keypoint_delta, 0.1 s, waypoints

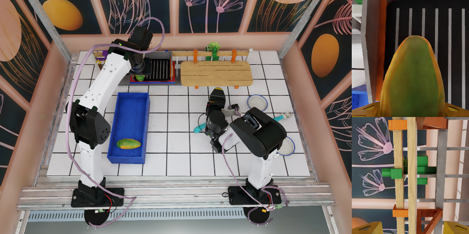R 170 801 558, 19 -4 98, 1 100 4, 44. L -148 723 619, -5 87 49, 100 4 3, 34. Camera 945, 0 88 48, 100 0 0

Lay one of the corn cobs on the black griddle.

R500500500499506501500497501 L504492507502489513523495514
